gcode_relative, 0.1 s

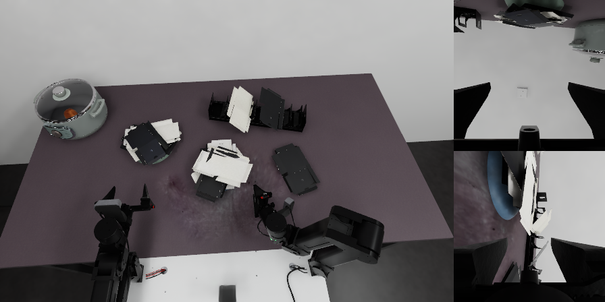R 249 -115 97, 92 32 -22, 22 5 97, 59. L 243 319 183, 99 0 -14, -1 100 -9, 106. Camera -97 -3 986, 51 -1 -86, -3 -100 -1

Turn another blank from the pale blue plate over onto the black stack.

T1 G91 G1 X0.1 Y6.0 Z-2.2 A0.4 B-0.5 C-0.2 S59.4
